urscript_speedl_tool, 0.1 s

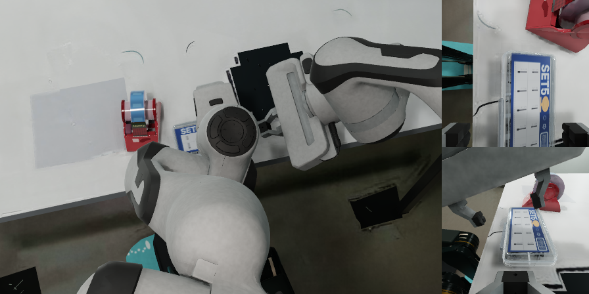R 82 1119 476, -81 56 -18, -22 0 97, 0. L -5 1103 442, -7 94 32, -22 -33 92, 78. Camera 1157, 0 93 37, 100 0 0

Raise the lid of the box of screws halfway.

speedl(in_tool([0.000, 0.000, 0.000, 0.00, 0.00, 0.00]), a=5) # right
rq_move(246) # right
speedl(in_tool([0.000, 0.000, 0.000, 0.00, 0.00, 0.00]), a=5) # left
rq_move(0) # left
